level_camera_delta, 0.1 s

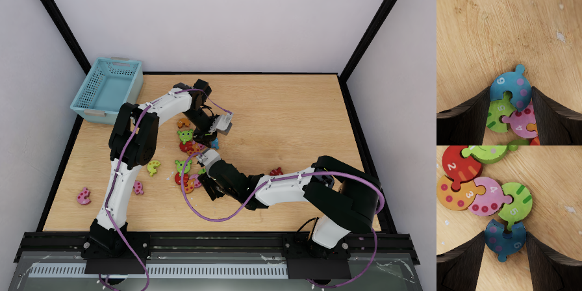R -22 819 327, -55 64 53, 70 2 71, 49. L -18 819 498, 58 78 -24, -39 1 -92, 50. Camera 849, 0 86 50, 100 0 0

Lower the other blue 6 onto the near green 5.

R502504502499501499487 L500500500500500500488
